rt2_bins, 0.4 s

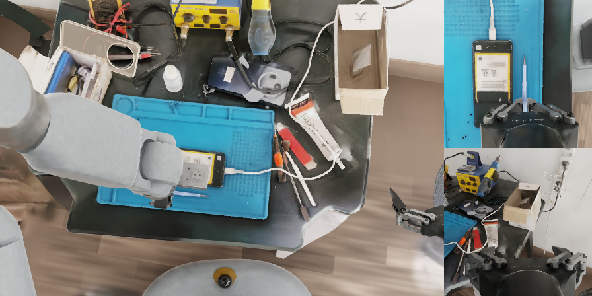R 295 -350 170, 77 20 -61, 26 -97 2, 102. L 308 110 22, 0 -1 -100, -99 13 0, 9. Camera 149 6 1152, 21 -1 -98, -3 -100 0

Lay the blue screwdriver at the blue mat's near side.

0 128 128 128 128 128 128 0 128 129 124 128 128 128 246
